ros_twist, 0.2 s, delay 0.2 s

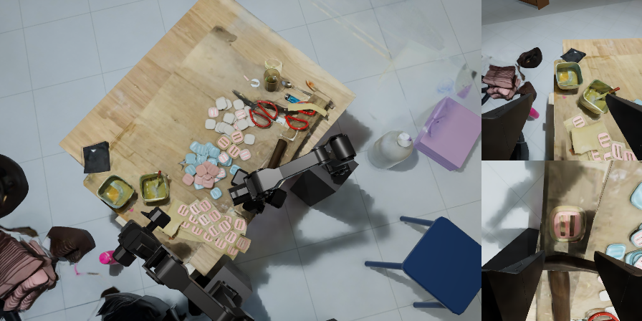R 150 -38 97, 6 -2 -100, 97 25 5, 57. L 353 314 273, 77 1 -64, 0 -100 -2, 86. Camera 62 141 1491, 14 -15 -98, -75 -66 -1

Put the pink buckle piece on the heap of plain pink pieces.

right_twist: {linear: {x: 0.002, y: -0.004, z: -0.003}, angular: {x: -0.02, y: -0.01, z: 0.00}}
right_gripper: {position: 0.057}
left_twist: {linear: {x: 0.000, y: 0.000, z: 0.000}, angular: {x: 0.00, y: 0.00, z: 0.00}}
left_gripper: {position: 0.086}
